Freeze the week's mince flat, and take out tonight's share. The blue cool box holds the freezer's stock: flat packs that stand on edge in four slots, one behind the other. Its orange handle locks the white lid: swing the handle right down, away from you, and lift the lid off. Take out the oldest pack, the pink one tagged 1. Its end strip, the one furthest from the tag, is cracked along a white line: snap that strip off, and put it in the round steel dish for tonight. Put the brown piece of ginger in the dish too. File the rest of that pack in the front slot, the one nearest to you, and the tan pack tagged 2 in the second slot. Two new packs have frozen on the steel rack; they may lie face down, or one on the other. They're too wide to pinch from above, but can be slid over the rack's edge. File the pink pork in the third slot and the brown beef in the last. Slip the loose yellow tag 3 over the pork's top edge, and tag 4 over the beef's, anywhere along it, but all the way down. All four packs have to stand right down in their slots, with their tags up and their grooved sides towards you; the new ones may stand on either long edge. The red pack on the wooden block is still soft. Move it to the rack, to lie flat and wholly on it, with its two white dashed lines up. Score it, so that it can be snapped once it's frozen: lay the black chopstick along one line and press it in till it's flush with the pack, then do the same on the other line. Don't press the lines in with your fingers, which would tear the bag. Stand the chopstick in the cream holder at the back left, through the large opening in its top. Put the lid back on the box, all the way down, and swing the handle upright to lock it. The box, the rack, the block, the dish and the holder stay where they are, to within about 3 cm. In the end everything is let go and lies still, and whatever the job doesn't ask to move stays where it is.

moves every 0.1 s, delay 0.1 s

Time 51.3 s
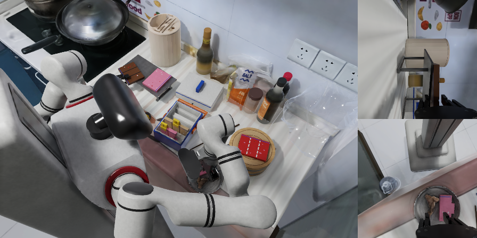C557 R528723339500600500457500590034e543654291 L446720449588500548500400500018e387689370

L500500500500500500482
L500500500500500500489
L500500500500500500489
L500500500500500500489
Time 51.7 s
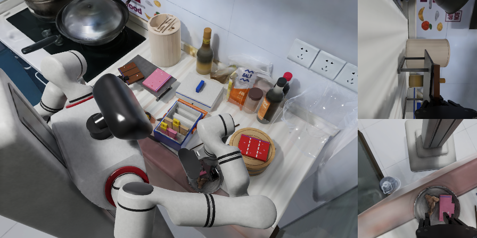C557 R528723339500600500457500590034e543654291 L446720449588500548500400500012e387688369

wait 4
L500488500
L500477500500501501490
L502466500503504506490
L504462501505508510490
L511463498508514515490e464472511
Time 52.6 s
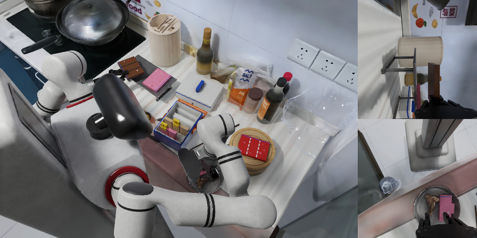C557 R528723339500600500457500590034e543654291 L448707449591504542506400497012e381683368

L517469495510518519490e460469524
L524477491511521519490
L526486491511521518490
L528490489511523516490
